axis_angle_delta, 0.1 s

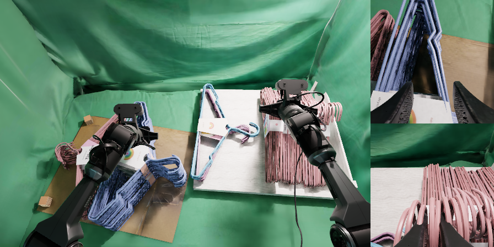R 489 -248 262, 77 -7 -63, -8 -100 0, 10. L 391 218 251, 59 8 -80, 4 -100 -7, 39. Camera 2 3 910, 54 8 -84, 3 -100 -8

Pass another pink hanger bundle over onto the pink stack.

right position: -0.9 2.0 5.6; rotation: 0.32 -0.63 0.71 5.0; gripper: 0.0
left position: -1.3 -0.3 2.4; rotation: 0.27 -0.35 -0.90 12.8; gripper: 4.0
